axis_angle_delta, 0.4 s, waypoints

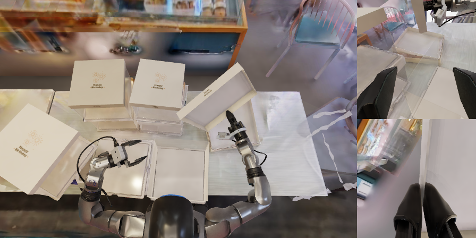R 433 -227 267, 94 35 -2, -16 50 85, 2. L 261 132 296, 42 -89 -18, -91 -40 -14, 59. Camera 59 -10 1056, 40 0 -92, 0 -100 0

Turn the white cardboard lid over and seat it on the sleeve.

right position: -0.4 3.9 5.7; rotation: -0.09 -0.99 0.13 29.7; gripper: 0.0
left position: 3.1 -7.7 1.8; rotation: -0.62 -0.78 0.06 21.1; gripper: 5.8
